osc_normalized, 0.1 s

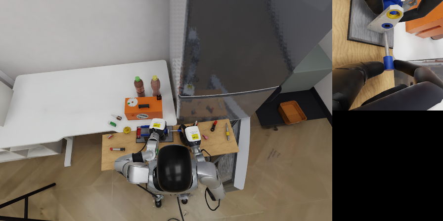R 300 -70 51, 52 55 -66, 77 2 63, 16, tips -19 108 183, -18 137 193, -18 101 111, -38 101 107, -57 105 101. L 299 27 50, 11 -38 -92, 99 -5 14, 28, tips 10 101 189, 12 144 195, 12 102 112, 31 108 109, 50 113 101. Camera -112 24 1120, 46 -1 -89, -3 -100 -1

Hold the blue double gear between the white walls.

[0.000, 0.006, 0.001, 0.000, 0.000, 0.000, 1.00, 0.000, 0.000, 0.000, 0.000, 0.000, 0.000, 0.000, 0.000, 0.000, 0.000, 0.000, 0.000, 0.000, 0.000, 0.000, 0.000, 0.000, 0.000, 0.000, 0.000, 0.000, 1.00, 0.000, 0.000, 0.000, 0.000, 0.000, 0.000, 0.000, 0.000, 0.000, 0.000, 0.000, 0.000, 0.000, 0.000, 0.000]
